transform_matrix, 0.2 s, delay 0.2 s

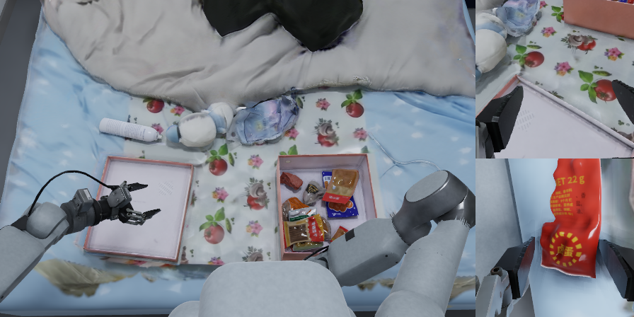R 181 -64 18, 6 26 -96, 99 -14 3, 61. L 400 269 241, 39 -68 -63, -87 -49 -1, 77. Camera 27 32 1365, 40 0 -92, -1 -100 -1
right matrix: 0.127 0.990 0.062 0.181 0.956 -0.139 0.258 -0.064 0.264 0.026 -0.964 0.018; gripper: 0.061
left matrix: 0.306 -0.870 0.386 0.400 -0.549 -0.493 -0.675 0.269 0.778 -0.005 -0.628 0.241; gripper: 0.077

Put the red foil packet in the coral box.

right matrix: 0.129 0.990 0.065 0.182 0.956 -0.141 0.257 -0.064 0.263 0.029 -0.964 0.018; gripper: 0.048
left matrix: 0.306 -0.870 0.387 0.400 -0.548 -0.493 -0.675 0.269 0.778 -0.005 -0.628 0.241; gripper: 0.078
